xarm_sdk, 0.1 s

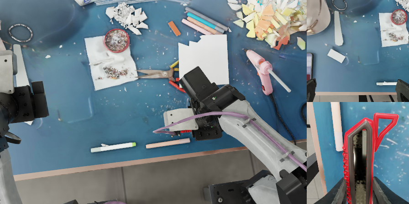R 199 -115 69, -1 10 -99, 100 -1 -1, 27. L 277 269 308, 46 -2 -89, -2 -100 1, 90. Camera 61 23 1056, 21 -3 -98, -14 -99 0
right.set_servo_cartesian([198.6, -115.1, 69.0, -179.4, -6.0, 89.1])
right.set_gripper_position(252)
left.set_servo_cartesian([277.0, 268.7, 307.7, 179.5, -27.5, -1.1])
left.set_gripper_position(850)

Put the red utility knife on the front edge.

right.set_servo_cartesian([175.5, -171.4, 64.1, -179.6, -7.5, 92.5])
right.set_gripper_position(0)
left.set_servo_cartesian([276.9, 268.6, 307.8, 179.5, -27.5, -1.1])
